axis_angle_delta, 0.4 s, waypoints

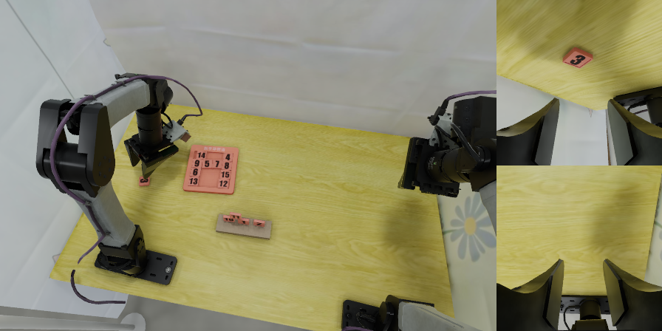R 264 -285 211, 46 3 -89, 2 -100 -2, 45. L 231 373 72, -25 12 -96, -55 -84 4, 54. Camera -86 -3 781, 48 11 -87, 23 -97 0

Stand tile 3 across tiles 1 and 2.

right position: 0.0 0.0 0.0; rotation: -0.22 0.97 -0.06 0.1; gripper: 4.6
left position: -0.3 0.0 0.2; rotation: 0.03 -0.06 -1.00 25.2; gripper: 5.4
